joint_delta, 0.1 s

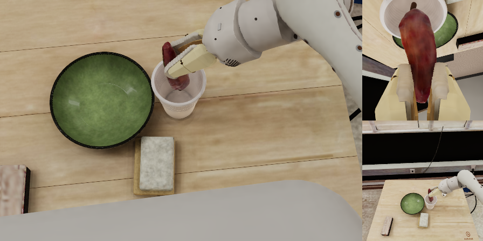R joints -39 59 77 65 -14 68 -52, 571 -79 211, 12 72 -69, -94 30 15, 32. Camera 153 -38 1077, 33 -4 -94, -13 -99 0

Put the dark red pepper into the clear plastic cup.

R501525493508486483487468
